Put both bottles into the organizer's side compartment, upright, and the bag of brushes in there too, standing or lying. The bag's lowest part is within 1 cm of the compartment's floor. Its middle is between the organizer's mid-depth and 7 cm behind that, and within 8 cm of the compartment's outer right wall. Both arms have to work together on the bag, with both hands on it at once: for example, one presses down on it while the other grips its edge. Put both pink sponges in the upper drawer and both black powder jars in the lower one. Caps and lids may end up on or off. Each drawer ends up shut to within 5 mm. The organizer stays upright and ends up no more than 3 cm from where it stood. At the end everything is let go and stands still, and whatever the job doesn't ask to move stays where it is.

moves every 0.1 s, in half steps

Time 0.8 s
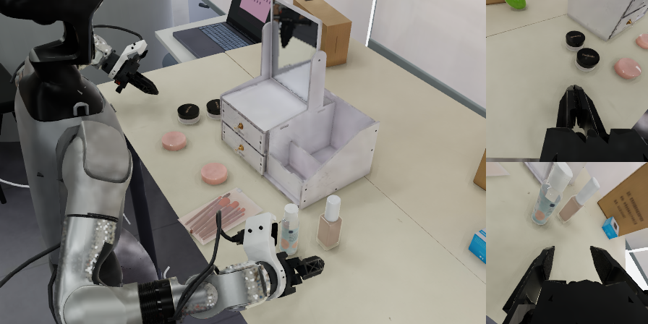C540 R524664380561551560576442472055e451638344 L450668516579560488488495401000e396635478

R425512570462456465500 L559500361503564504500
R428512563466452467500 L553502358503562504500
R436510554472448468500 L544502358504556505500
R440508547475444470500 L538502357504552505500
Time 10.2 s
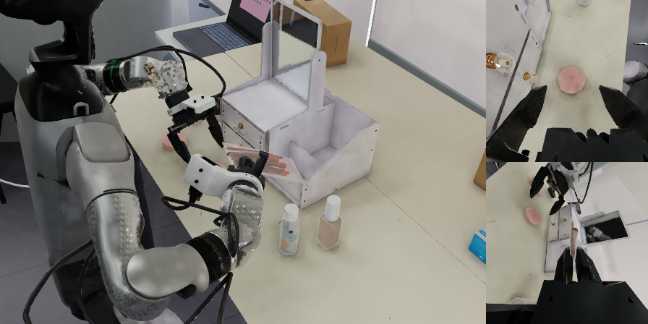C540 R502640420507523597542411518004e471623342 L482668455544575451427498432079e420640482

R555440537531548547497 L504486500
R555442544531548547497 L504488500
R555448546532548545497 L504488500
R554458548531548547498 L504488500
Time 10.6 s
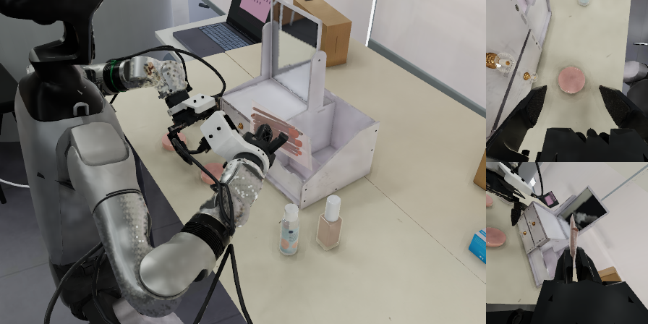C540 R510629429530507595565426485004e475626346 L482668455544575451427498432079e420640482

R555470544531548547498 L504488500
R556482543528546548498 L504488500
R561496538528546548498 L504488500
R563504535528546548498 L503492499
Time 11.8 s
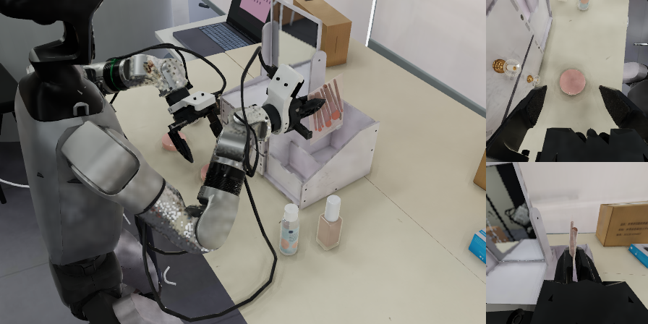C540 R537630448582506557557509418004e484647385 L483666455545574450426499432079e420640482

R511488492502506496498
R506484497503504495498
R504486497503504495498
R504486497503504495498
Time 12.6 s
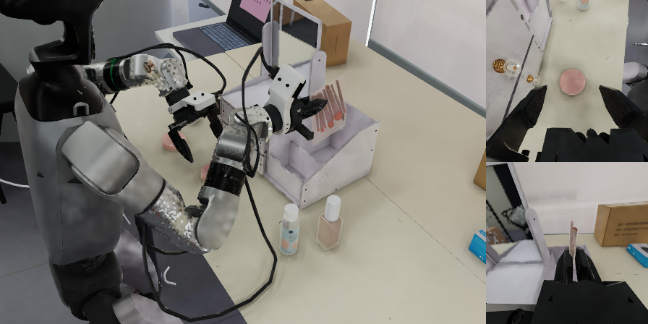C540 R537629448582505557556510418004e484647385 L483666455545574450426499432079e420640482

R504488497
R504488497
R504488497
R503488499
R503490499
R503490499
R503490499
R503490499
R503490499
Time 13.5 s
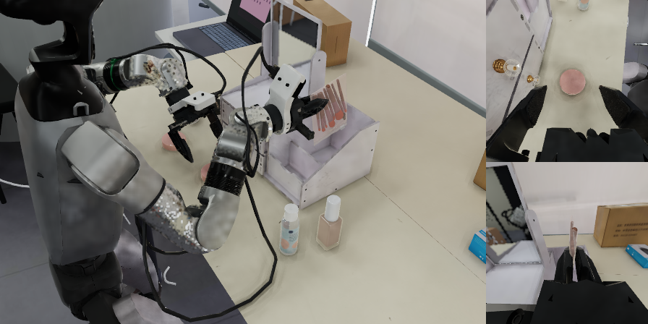C540 R538629448583504556556509417004e484647385 L483666455545574450426499432079e421640482

R503492499
R503492499
R500492500
R500492500
R501492498
R502492501
R511516497502502505498 L504518493501500503500
R522540494502502513498 L508536486504498505500
R529560493504502518498 L512546482504498505500
R532566492504502518498 L513548484505498503500
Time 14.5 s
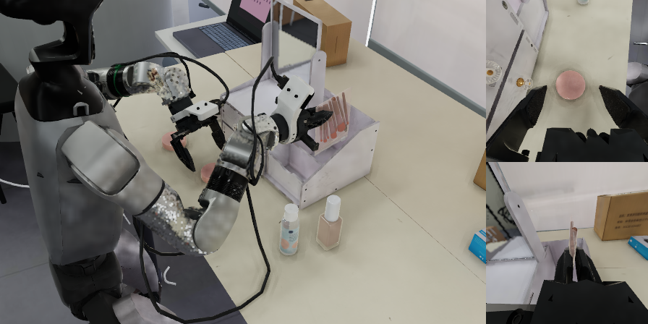C540 R540635447582509556555513417004e483647385 L484670453543575450426498432079e422641481

R527556492503502515498 L514544487
R524544493502502513498 L514542487
R519534495501502510498 L509528491
R515532497501500510498 L503516495
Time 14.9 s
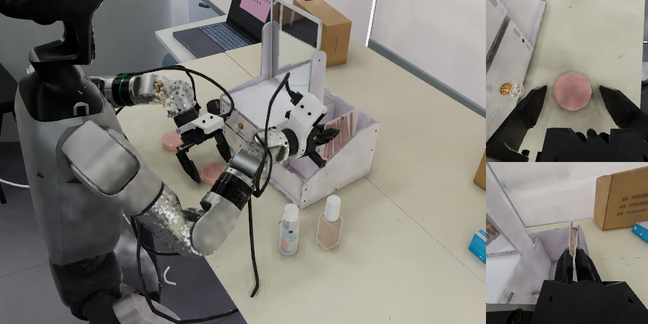C540 R545645446582517555552519417004e482648385 L486676450543576451427498432079e424644478

R510518499 L498508499502500501461
R504508500 L501506498500500500461
L501506498500500500476
R499496502 L499506497500500500494
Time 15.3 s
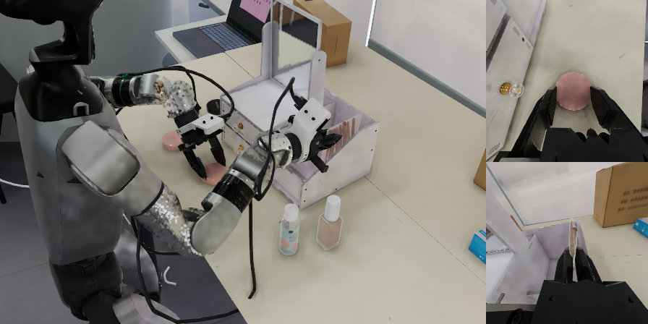C540 R546647445581519555552520417004e482648385 L486677451543576451427498432045e424644478

R499496502 L499504497502500501495
R499496502 L499504497502500501495
R499496502 L499504497500500500495
R499496502503500499522 L499504497500502500505
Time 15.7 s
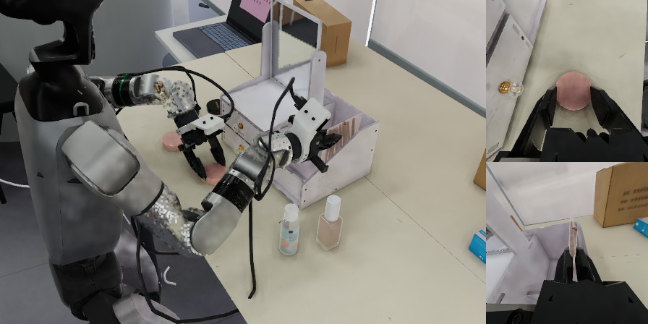C540 R546647445581519555552520417007e482648385 L486677451543576452427498432045e424644478

R500496500501500498522 L500502496
R499496502501500498514 L499504497
L501504498
L501504498
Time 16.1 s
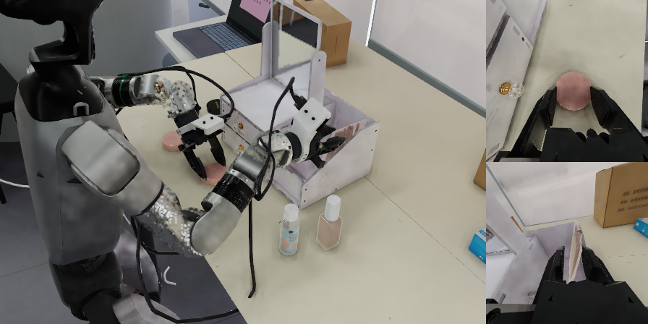C540 R546647445581518555552521417024e482648385 L486677451543576451427498432045e424644478

L501504498
L499504497
L499504497
hold
R476492485 L490484515
R455484470 L481464531502498501500
R428484469510490508512 L465440559504494505500
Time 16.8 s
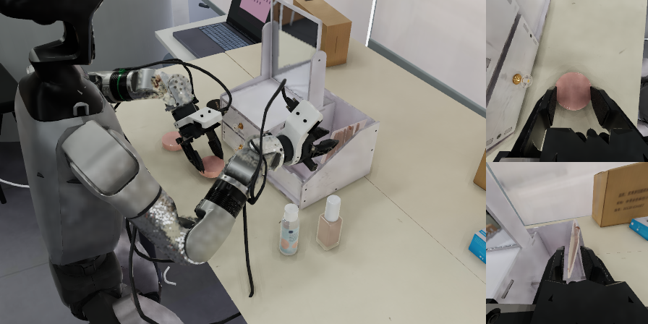C540 R541646442581518555552520417027e479650381 L484673455543578454427499431045e422641481

R415486476519482515512 L455428573502492508500
R407502490528470527507 L450422587506488510500
R405510502535464535500 L451418585504486509500
R404518513536458543500 L456420579506486510500
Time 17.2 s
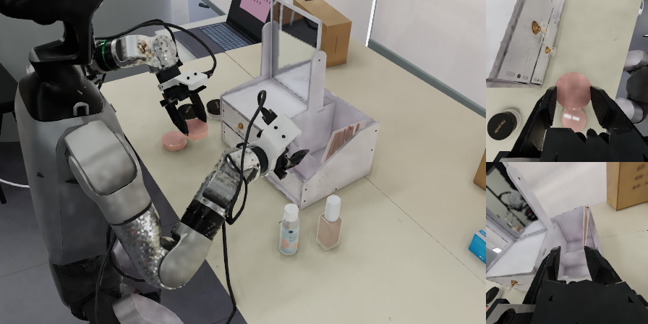C540 R525648440568521571559543431036e471654374 L475660471540583461432498426045e415630487

R403518518537458545500 L463424575507486508500
R409518525533456548500 L473438561506486506500
R416520529532456550500 L481450547503490504500
R422520537528454552500 L491470525502494501500
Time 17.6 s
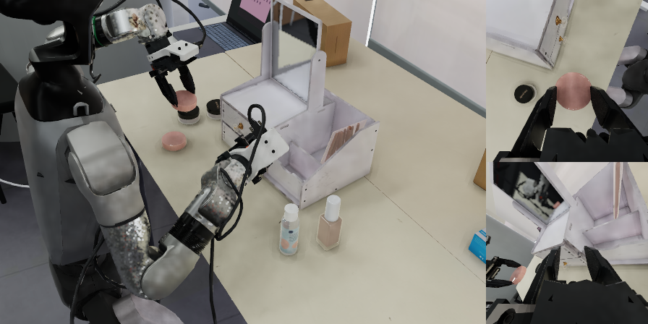C540 R509650444541520589557570458036e466655371 L470650481539586467437499422045e411621489

R430526539525456555500 L497486514
R437524548522454556500 L500496504
R440522551520454555500 L500496504e493482501
R449520543514460549500 L500496504e493480501
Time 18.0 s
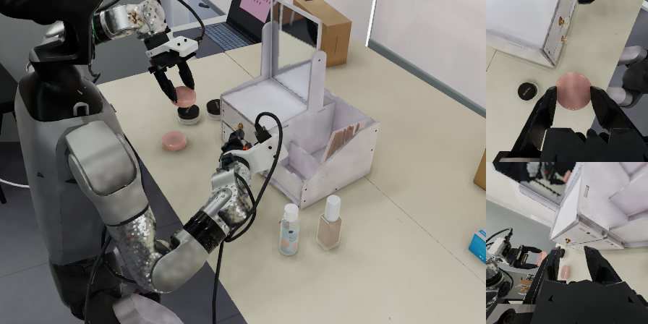C540 R500654452511517598541589480036e469655374 L470649481539586468437499422045e411619489

R455518532509466542500
R470512518506480526500e505502523
R483506506503490515500e496504516 L500500504
R494502499503496506500 L499498506
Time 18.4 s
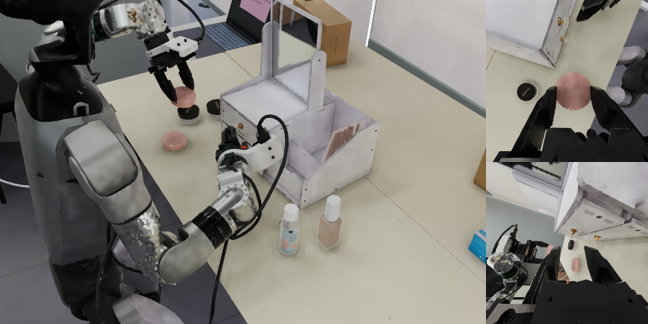C540 R495655456498514599530594488036e471655377 L470649481539586467437499422045e411618489

R500506496 L500498504
L500500504
hold
hold
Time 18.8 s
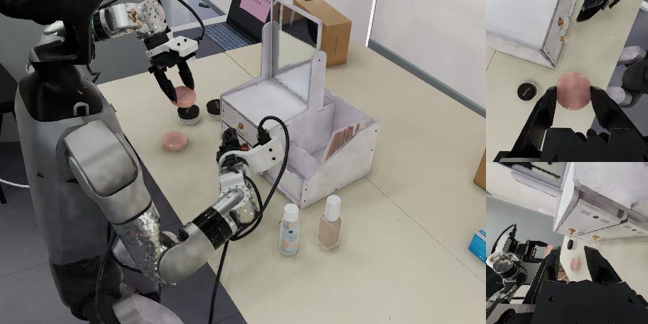C540 R495656455498514599530594487036e471655377 L470649481539586467437499422045e411618489

hold
hold
hold
hold
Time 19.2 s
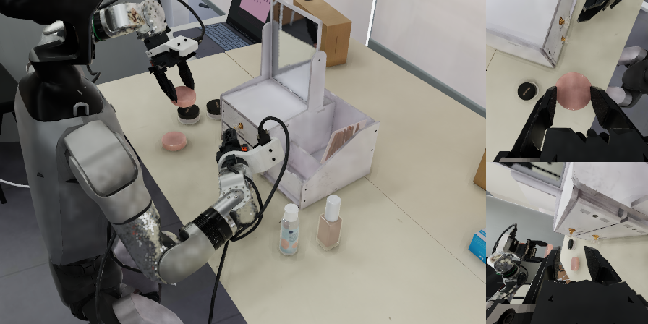C540 R495656455497514599530595488036e471655377 L470649481539586467438499422045e411618489

hold
hold
hold
R502500517
R505500532503500499500
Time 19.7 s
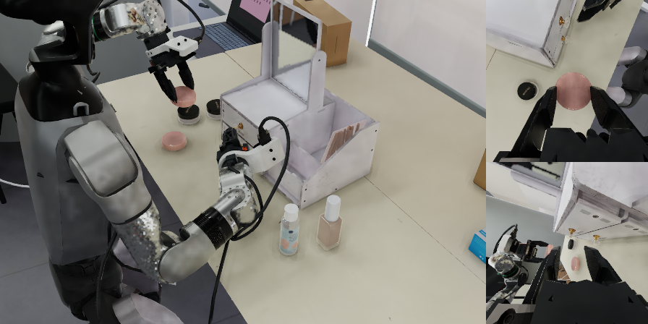C540 R495655456497513599529595489036e471655378 L470649481539586467438499422045e410618489

R506502542
R503506540
R502508538
R499508536
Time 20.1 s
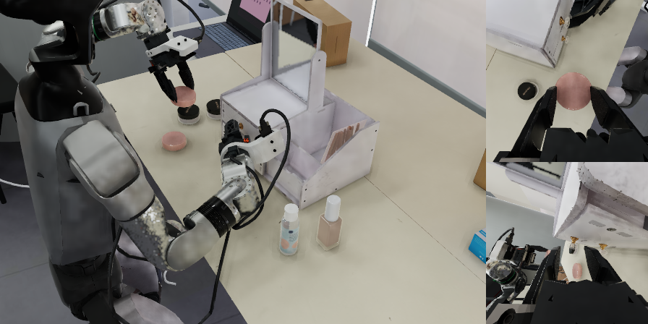C540 R496656462497512599529595490036e473654383 L470649481539586467438499422045e410618489

R499506522
R499502511
R499498506499500497472
R499498506501500498472
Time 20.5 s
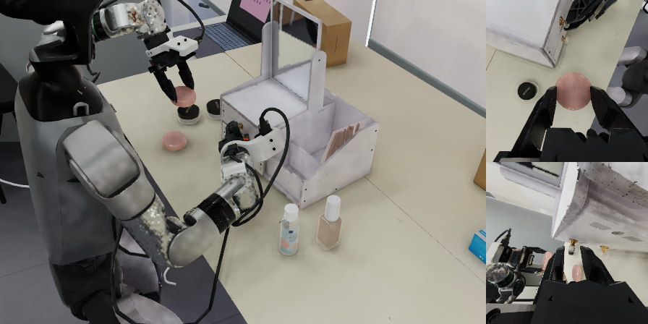C540 R496656465497512599529595489020e473654385 L470649481539586467438499422045e410618489

R500498504501500498485
R500500504499500497491
R500500504499500497491
R500500504499500497491
R500500504
R500500504
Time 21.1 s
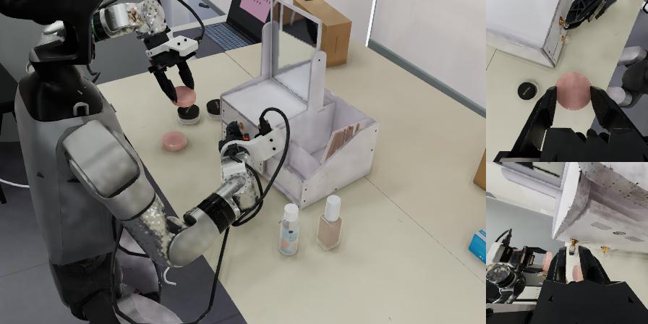C540 R496656465497511599529595490017e473654385 L470649482539586467438499422045e410618489

R482498492499496497490
R463498480499494497490
R440496467499488497490
R431494460498486499490
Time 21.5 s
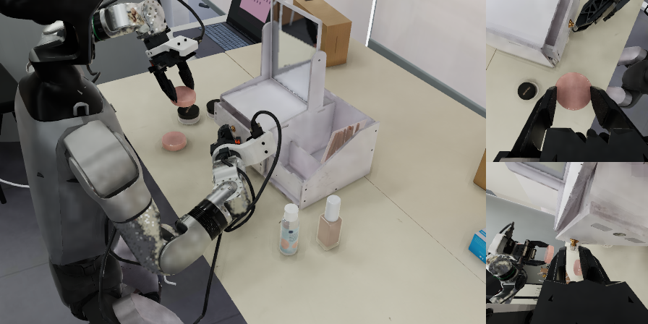C540 R490656461496511599529595491017e469656381 L470649482539586467438499422045e410617489

R426494457498484499490e453514469
R424494456499482497490e451512473 Le497490501
R425496454497482496490 Le496488500
R422494455499482497490
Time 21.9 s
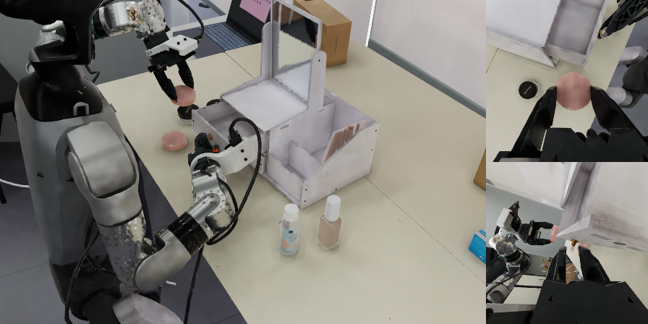C540 R479655453488512599530595493017e461658376 L470649482540586468438499421045e410616489

R430494461499484497490
R440494467499486497490
R461496480501490498490
R475496491500492500490
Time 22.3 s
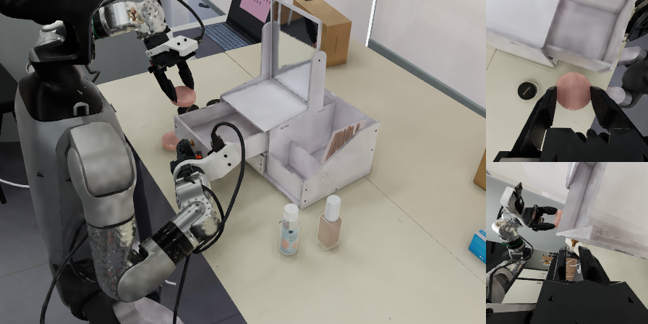C540 R472655448484512598531595493017e456657371 L470649482539586467438499422045e410616489

R485498498500494500518
R485498498502494501518
R489498499502498501512
R494498499
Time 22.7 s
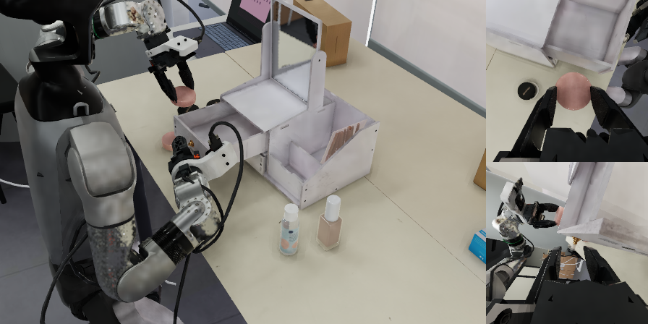C540 R470655448481512598532595494034e456657371 L470649482539586467438499422045e410616489

R494500499
R494500499
R494500499
R485502478498498499525
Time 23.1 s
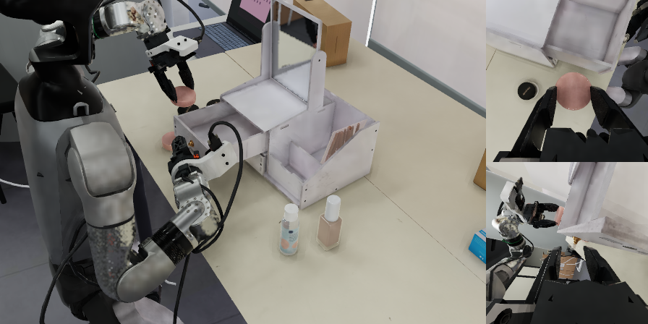C540 R470655448482512597532595494040e456657370 L470649482539586467438499422045e410616489

R474502456499500497525
R499500427496504477513 L512478482493508496500
R533502411492508457500 L527454463489514491500
R558506399487508445500 L549460424485524490500
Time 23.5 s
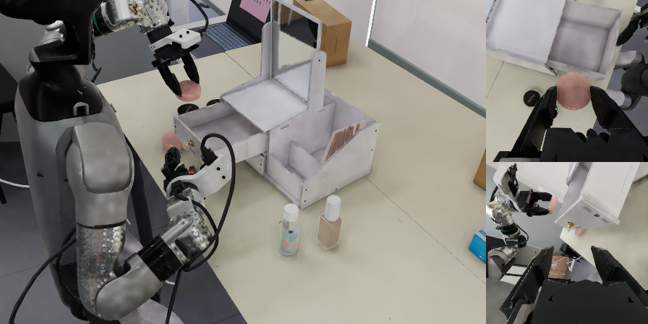C540 R472656435487518597546588490058e452653360 L475643478542583463433501425045e415616489

R563506398485510444500 L562480397483530493500
R569506396484510443500 L564506389488530498500
R576506396483510440500 L560522396491526500500
R590498399480508437500 L546526420496518500500
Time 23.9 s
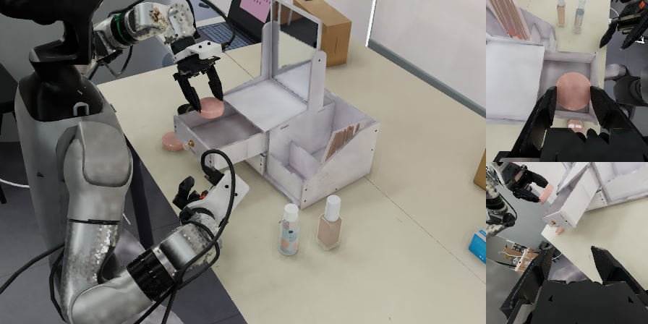C540 R481657419497529596568571481058e451645349 L485642460538577448421497438045e429620489

R597492403478510436500 L538520443498512499500
R607482410478512436500 L521512475
R613476416478512436500 L510506490
R613470423478512437500 L504502500
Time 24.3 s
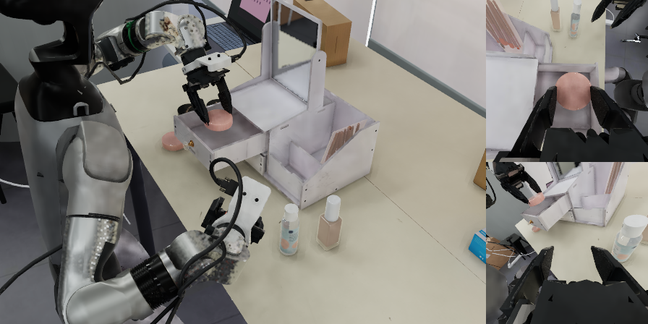C540 R500654403516538591590533471058e453638343 L489644453535576445418497443045e436622487

R610468428476512441500 L504500497
R590472440479510452500 L504500497
R573478451482508463500 L504498497
R543488467488506480500 L504498497
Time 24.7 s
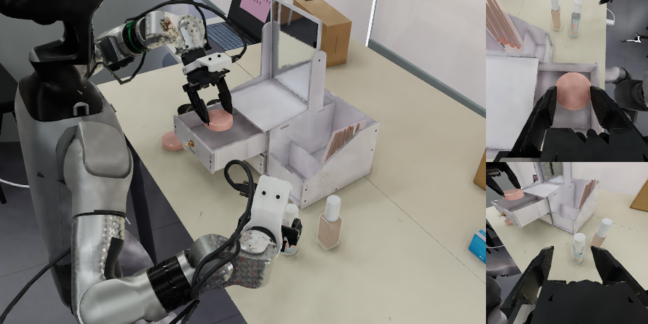C540 R514650395529541586594506466058e458636343 L490644453535576446418496442045e436622487

R523494479492506489500 L504498497
R510496485496504495500 L502498496
R509496489497504496500 L502498496
R509496489
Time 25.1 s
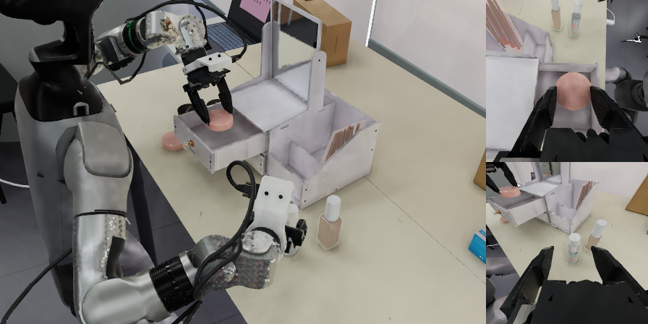C540 R515650394530541586594503465058e459635343 L490644453535576446418497442045e436622487

R509496489496504498500
R509498489496504498500
R509498489496504498500
R509498489496504498500
R509496489496504498500
R509496489496504498500
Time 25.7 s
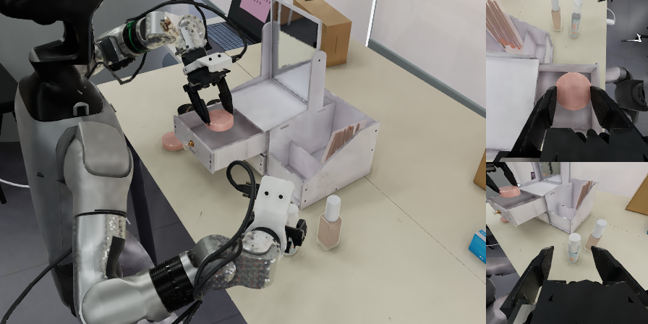C540 R515650394530542586594503465058e459635343 L490644453535576446418497443045e436622487

R509498489497504496500
R509498489497504496500
R509496489497504496500
R507498488
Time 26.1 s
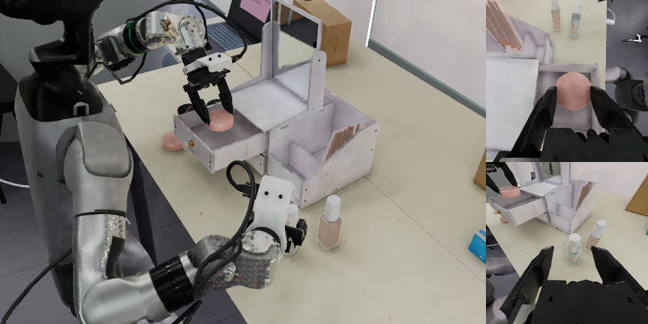C540 R515650394530541586594503466058e458635343 L490644452535576446418497443045e436622487

R507498488
R507498488
R509498489
R507498488
R506498489
R505498491
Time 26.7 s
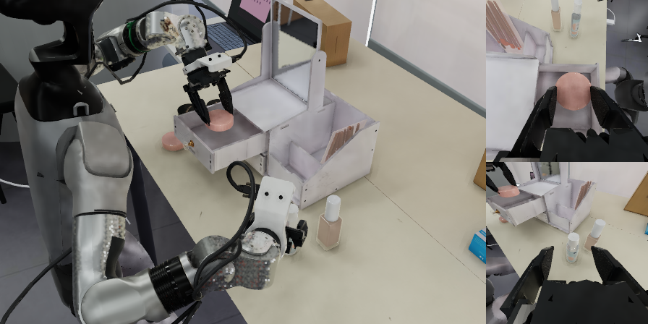C540 R515650394531541586594503465058e458636343 L490644452535576446418497443045e436623487

R506498494
R506498494
R506498494
R504498493
R512510507502502496500 L505518496502502501500
R518524521506502497500 L509534491
R520530534506502497500 L509550491
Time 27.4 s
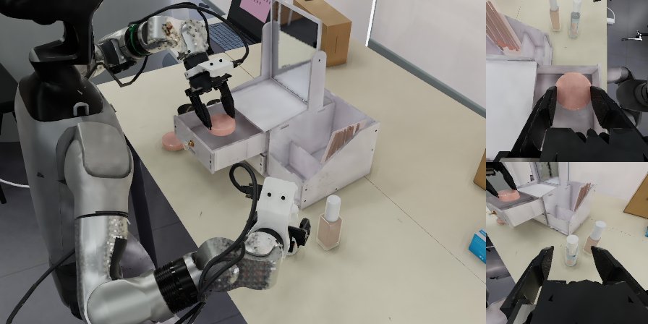C540 R517652396532538587594502465058e460638344 L491647451535576446417498444045e437624486

R517530535 L507554495502498505500
R516524534 L506550494
R514522533 L506548494
R510516519 L502534496
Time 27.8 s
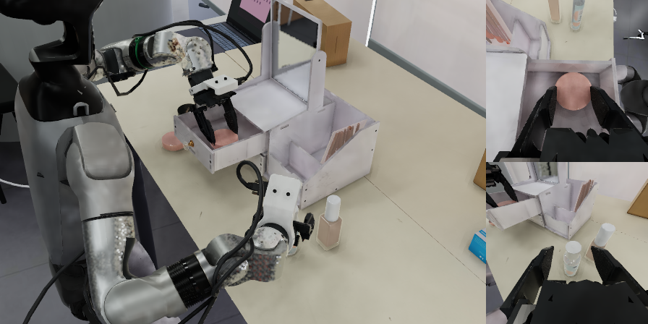C540 R520655403532537587594502465058e463640347 L492655450534577446418497443045e437628485

R505510507 L500518500
R503504499500502500460 L497508501500498500518
R503502499500502500460 L497506501500498500518
R503500499500502500468 L496504498499500502510
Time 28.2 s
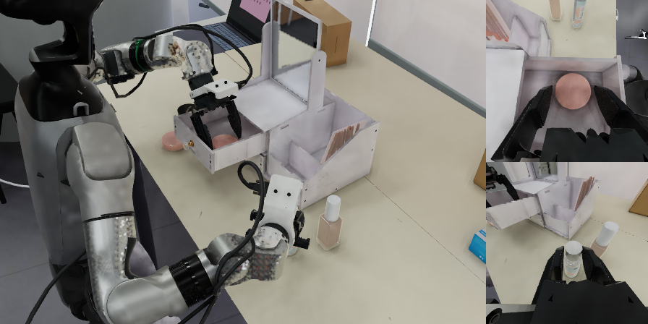C540 R520656403532538587593502464024e463641348 L492656450535577447418497443062e437629484

R501500498498500499487
R501500498498500499490
R501500498498500499490
R501500498498500499490
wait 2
L494474506
L491444511
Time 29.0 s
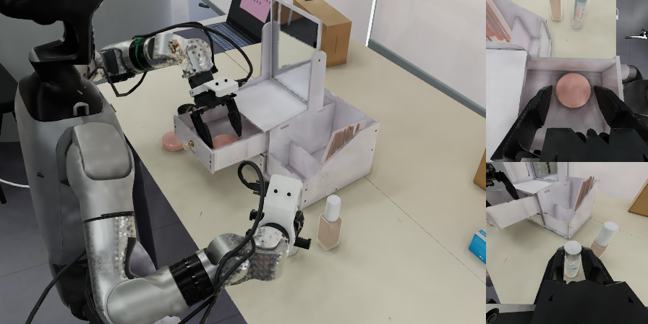C540 R520656403532538587593502464022e464641348 L492654451535578448418498442062e436627485

R501468507 L474426534502502501518
R499436518 L459428550504504502518
R495412566504494500490 L436452579507504504509
R492412610506490501490 L423472594507506504500
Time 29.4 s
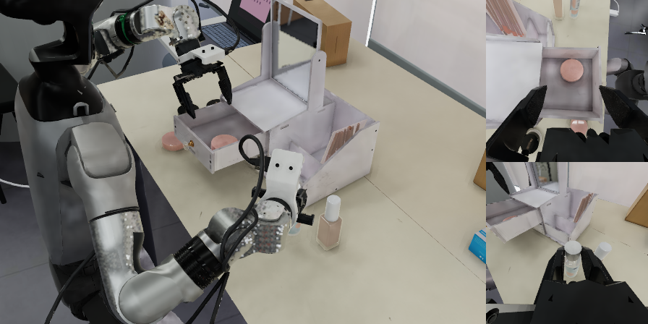C540 R521645410532538587594499465022e470638349 L484644463533581451418498443079e428619489

R493436638503488504490 L416518591509504505500
R495464641498490508490 L418552578510502503500
R503488639496492511490 L433580547509500500500
R511502634494496511490 L450586529509500496500e436494488
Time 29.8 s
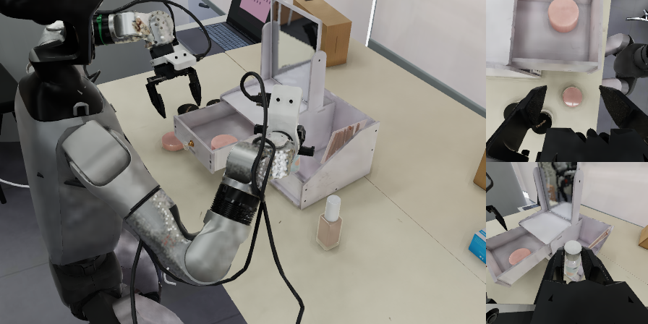C540 R522635433528535589596499471022e487637363 L469654475527585454419494442079e412617489

R513510608493498508490 L469570515507500495500e460496489
R514510583495500504490 L476556510506500497500
R513508543 L488532505
R505500521 L493514505
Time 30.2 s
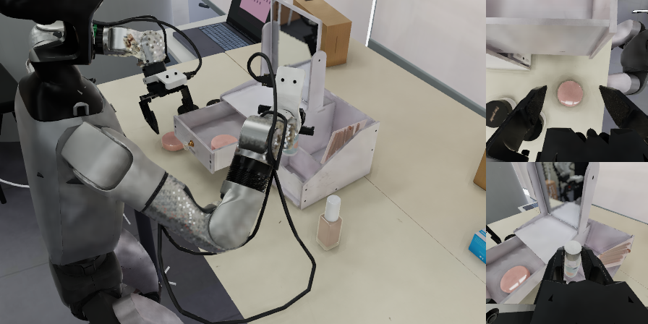C540 R523637449525539589596502472022e493636377 L464665476529585457419498442079e406617488

R503492506 L497504505
R501488507 L495504504
R501488507 L494504506
R501486507 L494504506
R501486507 L495504504
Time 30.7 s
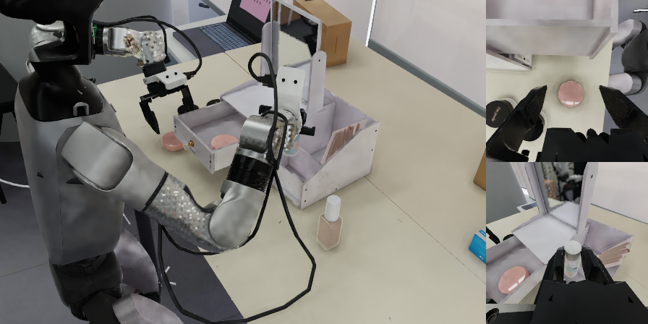C540 R524637449525540588596502471022e493636377 L465665476530585457419499442079e406617488

R499490506 L495504504
R499492506 L495504504
R499490506 L494504506
R499492506 L495504504
R499492506 L495502504
R499490506 L495504504
R499492506 L495504504
R499492506 L495504504
R499490506 L495502504
R499490506 L495502504
R499490506 L495504504
R497492505 L494504506
R498492504 L494504506
R498494504 L495502504
R498494504 L495504504
R498494504 L495504504
R498494504 L495504504
R499494502 L495502504
R500510504501490498490 L492522510501492503500
R500528504501484498490 L491540516501486503500
R504552502499486497490 L490552515503486504500
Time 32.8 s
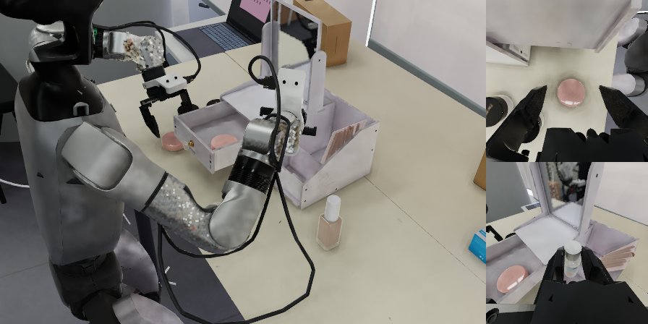C540 R523639450521538590597502477022e492636376 L464669477531585458422498438079e406619487

R503568499498492499490 L491550513504490502500
R502562501 L490548510
R501552503 L490546510
R499540502 L492530507
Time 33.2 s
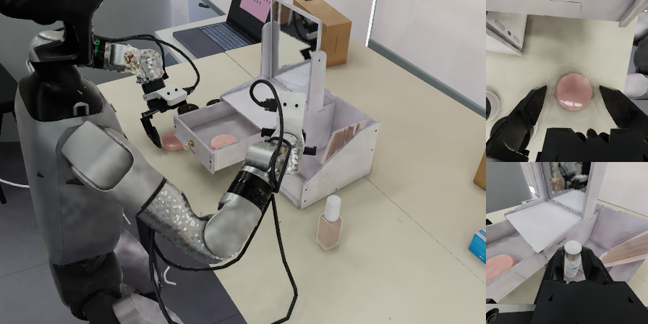C540 R524649450519539590598501479022e490639374 L464676479533586460424499435079e405623487

R500536500 L492516507
R500520500 L494506503501500503461
R500510500 L494504503501500503461
L495504502501500503475
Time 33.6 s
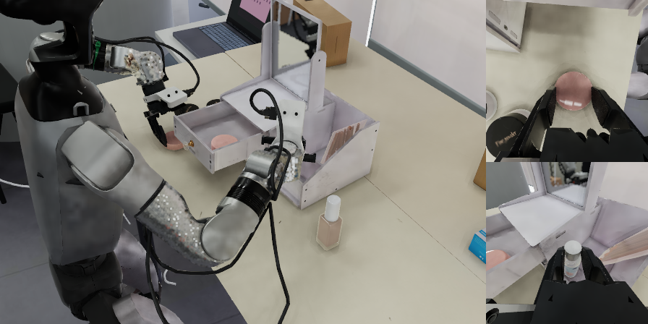C540 R524653450519539590598501479022e489640374 L463677479532586460424499435046e406623486

L495504502502500501494
L495504502502500501495
L493502501501500503495
L493502501499500502505
R497500501500500500514 L493502501
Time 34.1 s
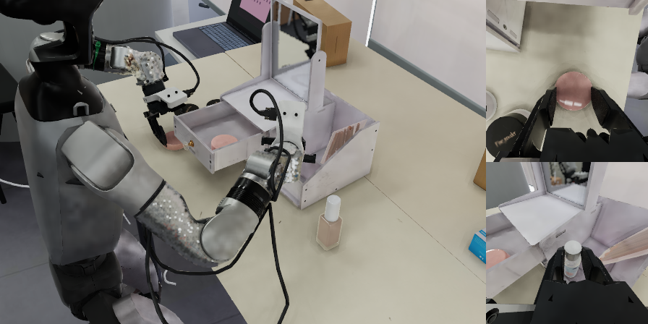C540 R524653450519539590598501479024e489641374 L463677479532586460424499435046e406623486

R499500502500500500513 L495502502
R500500500500500500508 L494502503
L494502503
L495502502
L494502503
L494502503
L494502503
R495482481 L495470509
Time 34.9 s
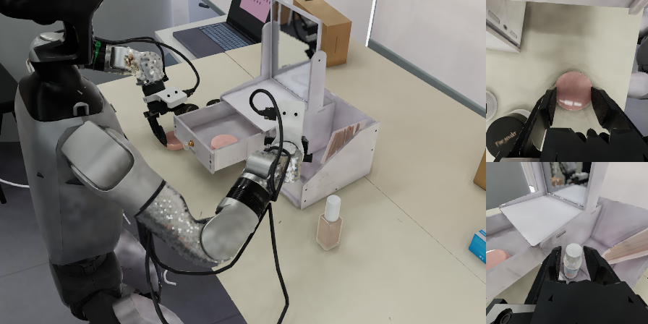C540 R524653449519539590598500479034e488640373 L463677480532586461424499435046e406622487

R492462461 L497438514
R460454448502490488467 L512392511498502499500
R432458444505480475467 L525368505496506498500
R398470441507466458482 L542372482494508499500
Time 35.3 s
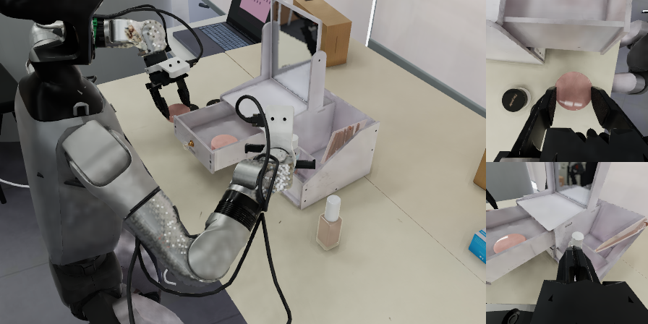C540 R517649439517539591599492485000e484639362 L468658482533586460422502438046e408615488

R380472445509458446500 L547390464493508501500
R378478456512456438500 L554436431493506505500
R384480466513456434500 L559474414494504511500
R398490482510458432500 L551502421497502510500
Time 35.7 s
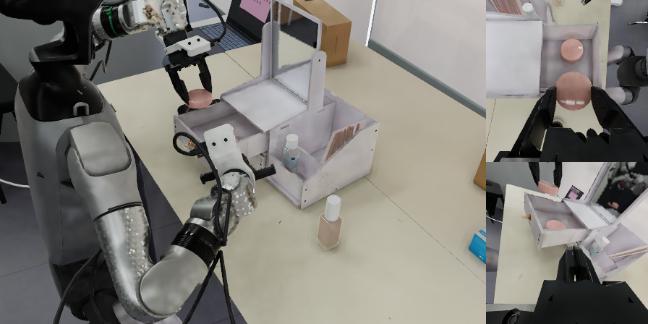C540 R496648430505531595592461508000e471637348 L480643468532583453417500444046e422616490

R409502495506458430500 L539510442500498509500
R420518513504460431500 L518512476501496507500
R427532524502462435500 L506506494503496504500
R439536528499466444500 L499506506
